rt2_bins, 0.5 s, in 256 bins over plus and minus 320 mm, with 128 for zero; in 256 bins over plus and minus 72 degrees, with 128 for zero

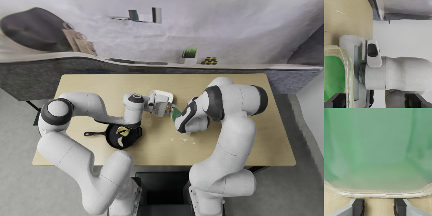R 404 -151 14, 2 11 -99, 98 -17 0, 35. L 421 -45 169, -17 -97 -16, -2 -16 99, 64. Camera -121 5 1142, 49 1 -87, -1 -100 -1

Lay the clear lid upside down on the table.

0 128 128 128 128 128 128 137 128 128 128 124 129 128 45
